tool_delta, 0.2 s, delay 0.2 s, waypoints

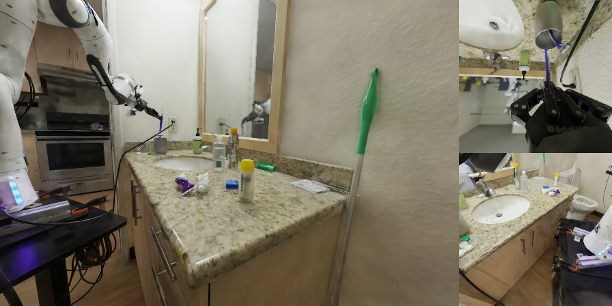R -465 -42 1178, 66 54 53, -63 0 78, 11. Camera 200, 0 15 99, 100 -3 0

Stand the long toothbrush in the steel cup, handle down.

R514500551501501500489
